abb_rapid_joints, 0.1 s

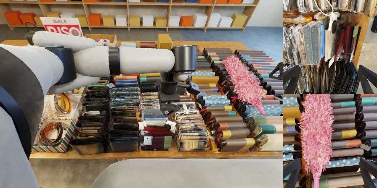R joints -3 57 35 -109 32 81 -33, 504 -523 267, 58 -4 -82, -6 -100 0, 89. L joints -64 17 -73 -110 14 86 -49, 409 -37 193, 0 0 -100, -100 -6 0, 89. Torso joints 658. Base. Camera 64 62 625, 68 -1 -73, 0 -100 1
T_ROB_R: MoveAbsJ [-2.9,57.4,34.9,-108.6,31.9,80.9,-33.5], vmax, fine, tool0;
T_ROB_R: g_MoveTo 89.4;
T_ROB_L: MoveAbsJ [-63.5,16.7,-73.0,-110.0,13.6,85.7,-48.6], vmax, fine, tool0;
T_ROB_L: g_MoveTo 89.0;
Set_torso [657.6];
Set_base [0.0,0.0,0.0];

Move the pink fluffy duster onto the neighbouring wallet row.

T_ROB_L: g_MoveTo 88.9;
Set_base [8.6,5.0,0.0];
